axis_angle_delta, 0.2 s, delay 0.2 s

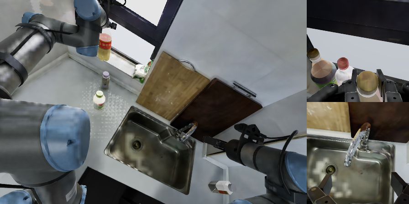R 377 -338 258, 45 0 -89, -1 -100 0, 88. L 824 342 268, 81 11 -58, 13 -99 0, 31. Camera 141 74 695, 58 -19 -79, 20 -91 37

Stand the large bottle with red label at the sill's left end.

left position: -2.3 5.6 0.3; rotation: -0.01 -0.05 1.00 4.2; gripper: 0.0
